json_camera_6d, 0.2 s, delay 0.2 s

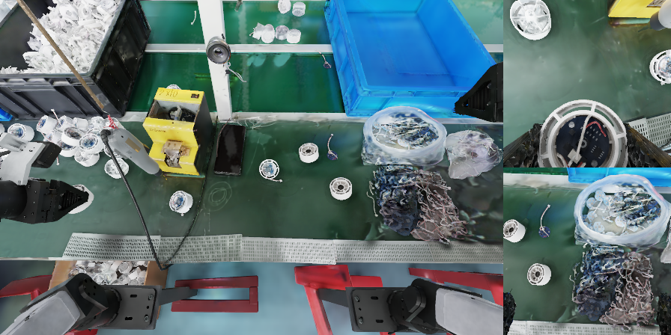R 350 -89 317, -1 -3 100, 100 -1 1, 94. L -350 55 431, 23 7 97, 97 9 -24, 51. Camera 565, -1 -45 -89
{"right": {"position": [0.350, -0.089, 0.317], "rotation": [-0.010, -1.000, -0.029, 1.000, -0.011, 0.007], "gripper": 0.094}, "left": {"position": [-0.350, 0.055, 0.431], "rotation": [0.104, -0.994, 0.044, 0.967, 0.090, -0.238], "gripper": 0.051}}

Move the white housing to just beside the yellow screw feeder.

{"right": {"position": [0.350, -0.089, 0.317], "rotation": [-0.010, -1.000, -0.029, 1.000, -0.011, 0.008], "gripper": 0.094}, "left": {"position": [-0.350, 0.048, 0.483], "rotation": [0.063, -0.997, 0.040, 0.960, 0.050, -0.275], "gripper": 0.045}}
